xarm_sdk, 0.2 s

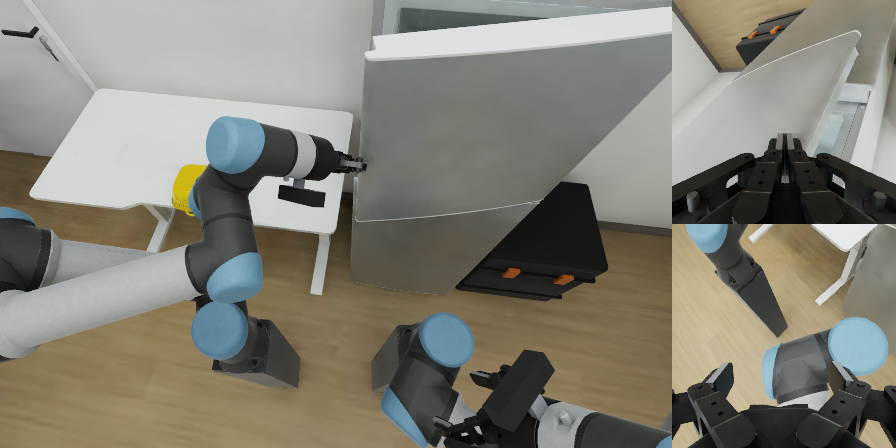R -125 -197 541, 23 40 -89, 69 -71 -14, 85. L 282 -42 567, 40 -64 -66, 45 76 -47, 1. Camera -140 -18 1116, 47 2 -88, 4 -100 -1
right.set_servo_cartesian([-125.0, -197.5, 540.6, -171.0, -26.2, 40.0])
right.set_gripper_position(850)
left.set_servo_cartesian([282.0, -42.2, 567.3, -144.5, 36.0, 172.2])
left.set_gripper_position(11)

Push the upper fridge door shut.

right.set_servo_cartesian([-125.0, -197.6, 540.5, -171.0, -26.2, 40.0])
left.set_servo_cartesian([306.0, -38.6, 568.3, -146.0, 35.3, 170.7])
left.set_gripper_position(4)
